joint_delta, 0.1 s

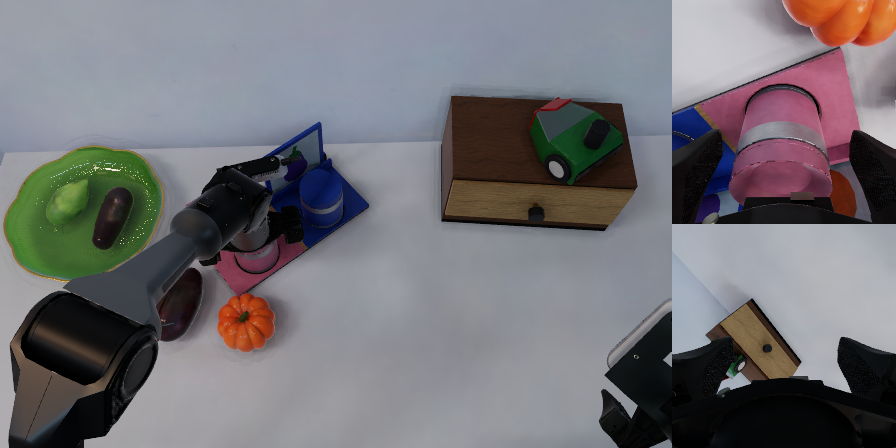R joints -6 37 -28 -1 45 -53, 192 -323 195, 66 -10 -75, -53 64 -56, 96. L joints -24 122 -88 11 48 -46, 430 138 51, 25 7 -97, -25 97 0, 98. Camera 3 2 855, 49 1 -87, -1 -100 -2

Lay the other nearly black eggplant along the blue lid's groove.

R500500500500500500501 L500497499500501501501
